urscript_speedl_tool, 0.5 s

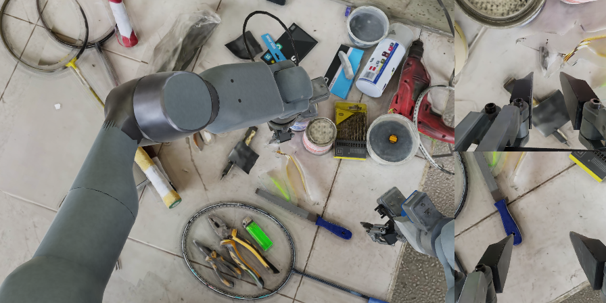R 300 1330 205, -31 90 31, 74 3 67, 56. L 106 1394 395, 0 100 0, 34 0 -94, 25. Camera 1452, 0 97 25, 100 0 0

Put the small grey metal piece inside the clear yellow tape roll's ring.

speedl(in_tool([0.000, 0.000, 0.000, 0.00, 0.00, 0.00]), a=5) # right
rq_move(112) # right
speedl(in_tool([0.003, 0.000, 0.032, 0.00, 0.00, -0.01]), a=5) # left
rq_move(189) # left
